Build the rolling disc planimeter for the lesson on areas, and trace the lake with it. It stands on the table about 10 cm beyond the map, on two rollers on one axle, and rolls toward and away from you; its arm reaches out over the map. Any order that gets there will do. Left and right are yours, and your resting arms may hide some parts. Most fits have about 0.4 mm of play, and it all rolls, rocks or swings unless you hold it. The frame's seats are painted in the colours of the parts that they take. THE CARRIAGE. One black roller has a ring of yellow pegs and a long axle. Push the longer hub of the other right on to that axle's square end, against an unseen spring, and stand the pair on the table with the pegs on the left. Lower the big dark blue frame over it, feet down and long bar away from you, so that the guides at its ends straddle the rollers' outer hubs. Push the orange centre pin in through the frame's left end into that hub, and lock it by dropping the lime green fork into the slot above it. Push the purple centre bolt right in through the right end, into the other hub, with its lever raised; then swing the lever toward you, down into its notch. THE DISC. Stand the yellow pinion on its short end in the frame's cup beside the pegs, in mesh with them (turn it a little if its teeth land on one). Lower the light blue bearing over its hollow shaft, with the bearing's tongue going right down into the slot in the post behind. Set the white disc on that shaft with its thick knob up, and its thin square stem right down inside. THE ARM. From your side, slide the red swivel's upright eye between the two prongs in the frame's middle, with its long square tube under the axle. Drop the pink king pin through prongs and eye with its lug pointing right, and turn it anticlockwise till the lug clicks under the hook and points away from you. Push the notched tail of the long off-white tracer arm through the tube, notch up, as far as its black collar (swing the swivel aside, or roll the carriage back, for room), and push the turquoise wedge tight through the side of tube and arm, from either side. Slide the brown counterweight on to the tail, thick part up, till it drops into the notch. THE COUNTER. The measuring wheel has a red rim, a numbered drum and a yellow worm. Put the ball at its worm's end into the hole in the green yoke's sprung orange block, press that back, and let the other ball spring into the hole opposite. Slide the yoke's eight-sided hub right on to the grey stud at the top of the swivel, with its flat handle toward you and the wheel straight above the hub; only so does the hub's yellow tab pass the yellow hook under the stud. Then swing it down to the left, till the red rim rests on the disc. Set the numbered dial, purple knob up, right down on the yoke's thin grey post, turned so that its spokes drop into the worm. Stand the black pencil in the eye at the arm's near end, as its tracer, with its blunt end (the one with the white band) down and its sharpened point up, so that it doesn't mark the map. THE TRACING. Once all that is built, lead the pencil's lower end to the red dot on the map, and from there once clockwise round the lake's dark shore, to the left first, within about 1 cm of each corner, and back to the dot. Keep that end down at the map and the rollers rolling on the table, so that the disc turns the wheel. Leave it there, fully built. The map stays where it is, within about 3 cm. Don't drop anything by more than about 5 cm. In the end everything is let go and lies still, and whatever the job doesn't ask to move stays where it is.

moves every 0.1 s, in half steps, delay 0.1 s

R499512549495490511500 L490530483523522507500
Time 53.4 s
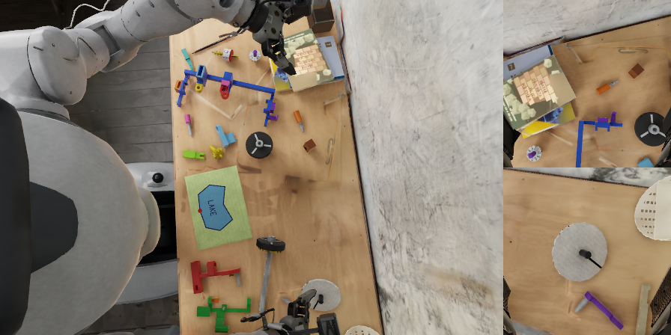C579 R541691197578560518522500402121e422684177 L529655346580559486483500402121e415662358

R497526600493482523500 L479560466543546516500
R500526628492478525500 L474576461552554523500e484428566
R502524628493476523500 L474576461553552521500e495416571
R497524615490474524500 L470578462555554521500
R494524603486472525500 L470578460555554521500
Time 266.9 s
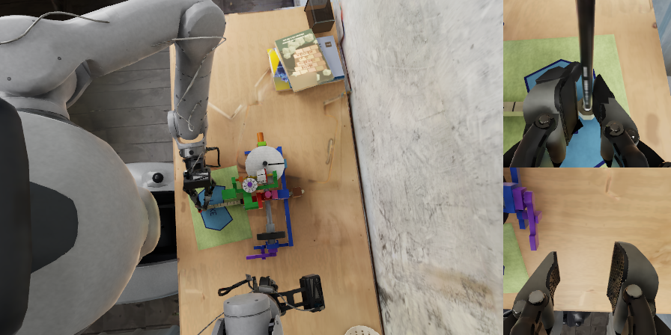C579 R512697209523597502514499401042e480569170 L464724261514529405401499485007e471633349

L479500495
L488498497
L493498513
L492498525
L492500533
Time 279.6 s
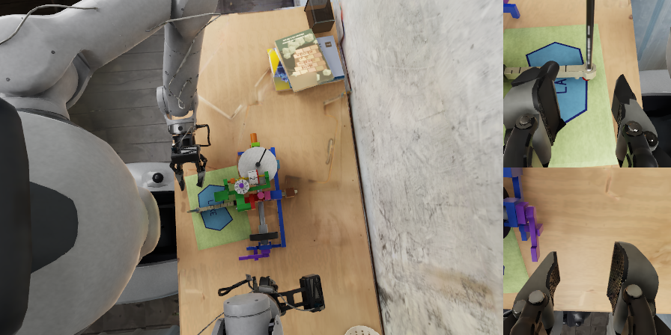C579 R512697209523597502514499401042e480569170 L457717275513528405401498486040e468625357

hold
hold
hold
hold
hold
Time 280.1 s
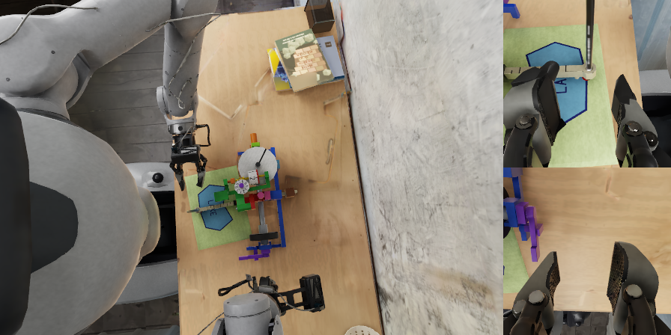C579 R512697209523597502514499401042e480569170 L457717275513528405401498486040e467625357

done
